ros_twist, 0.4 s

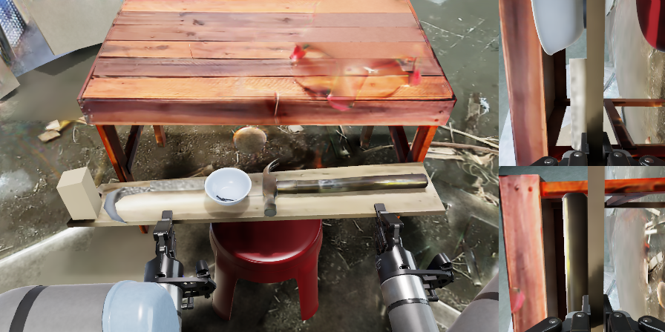R 525 -253 378, 100 4 0, 0 0 -100, 14. L 507 204 378, 100 8 0, 0 0 -100, 14. Camera -2 15 1119, 66 2 -75, 1 -100 -1

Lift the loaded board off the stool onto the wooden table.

right_twist: {linear: {x: -0.002, y: -0.004, z: 0.050}, angular: {x: 0.00, y: 0.00, z: -0.02}}
right_gripper: {position: 0.000}
left_twist: {linear: {x: 0.002, y: -0.002, z: 0.051}, angular: {x: 0.00, y: 0.00, z: -0.02}}
left_gripper: {position: 0.000}
